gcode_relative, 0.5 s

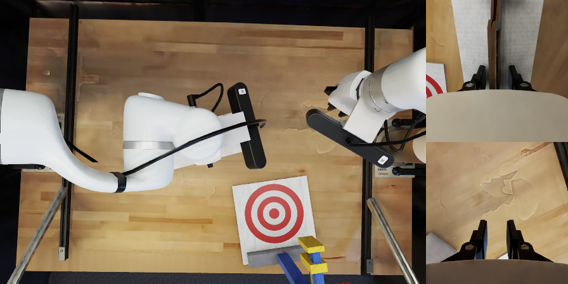R 85 -279 202, 0 0 -100, -49 -87 0, 23. L 3 41 163, 0 0 -100, 96 27 0, 31. Camera -20 20 860, 3 0 -100, 2 -100 0

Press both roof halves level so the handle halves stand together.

T1 G91 G1 X0.0 Y0.0 Z0.0 A0.0 B0.0 C0.0 S21.6
T2 G91 G1 X-0.1 Y0.1 Z-4.9 A0.0 B0.0 C0.0 S26.5
